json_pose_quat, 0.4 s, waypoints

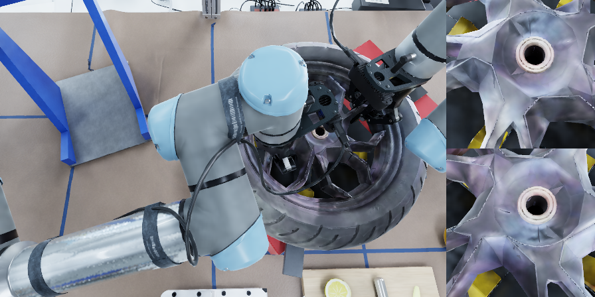R 485 -322 219, -10 17 -98, 90 44 -1, 14. L 408 -139 221, 6 -18 -98, -94 -34 0, 14. Camera 211 -19 794, 33 -2 -94, -3 -100 1
{"right": {"position": [0.485, -0.322, 0.219], "rotation": [0.087, -0.528, -0.843, -0.048], "gripper": 0.014}, "left": {"position": [0.408, -0.139, 0.221], "rotation": [0.055, 0.813, -0.574, 0.079], "gripper": 0.014}}

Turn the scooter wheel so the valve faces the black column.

{"right": {"position": [0.489, -0.316, 0.214], "rotation": [0.089, -0.513, -0.852, -0.051], "gripper": 0.000}, "left": {"position": [0.405, -0.143, 0.217], "rotation": [0.058, 0.820, -0.563, 0.082], "gripper": 0.000}}
